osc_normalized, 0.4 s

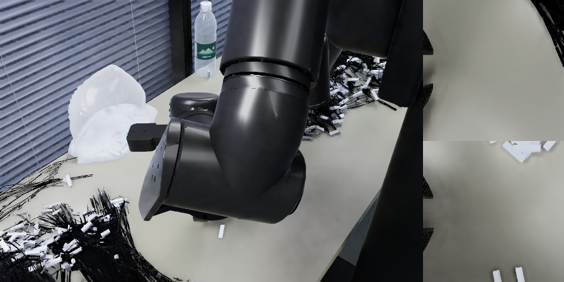R 145 49 46, -1 0 -100, -83 -56 0, 29. L 153 207 44, 0 0 -100, 57 -82 0, 29. Camera -246 665 707, 49 -60 -63, -77 -63 0

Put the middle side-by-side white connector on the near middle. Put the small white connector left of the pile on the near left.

[-0.126, 0.110, -0.160, -0.001, -0.011, 0.243, 1.00, -0.066, 0.017, -0.130, 0.006, -0.001, -0.115, 1.00]
